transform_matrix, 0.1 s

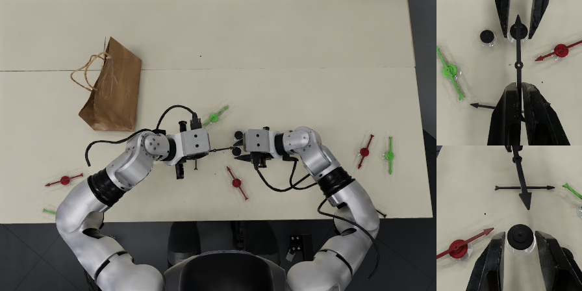R 279 -42 53, -3 81 -59, 100 2 -2, 24. L 273 39 93, 6 -64 -77, -99 -13 2, 3. Camera 149 7 860, 18 0 -98, -2 -100 0
right matrix: 0.002 1.000 -0.028 0.279 0.587 0.022 0.809 -0.042 0.810 -0.018 -0.587 0.053; gripper: 0.024
left matrix: 0.112 -0.992 0.064 0.273 -0.761 -0.127 -0.637 0.039 0.639 0.023 -0.768 0.093; gripper: 0.003

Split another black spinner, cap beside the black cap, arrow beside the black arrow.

right matrix: 0.138 0.977 0.164 0.288 0.562 -0.214 0.799 -0.058 0.816 -0.018 -0.578 0.054; gripper: 0.000
left matrix: 0.262 -0.946 0.193 0.271 -0.718 -0.324 -0.616 0.044 0.645 0.023 -0.764 0.086; gripper: 0.000
